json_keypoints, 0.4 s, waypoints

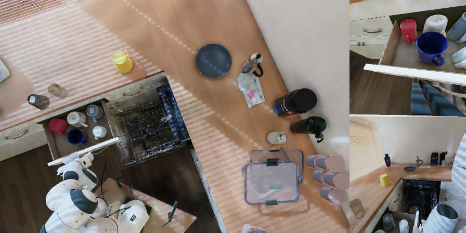R 151 477 -127, 10 38 -92, 77 -62 -17, 0. Camera 450 -66 1333, 12 5 -99, 38 -92 0
{"arm": {"points": [138.3, 432.2, -16.4, 143.1, 483.5, -125.2, 158.5, 471.2, -128.6]}}

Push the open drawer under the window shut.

{"arm": {"points": [174.2, 464.5, -19.1, 183.0, 520.9, -125.1, 197.9, 508.1, -128.8]}}
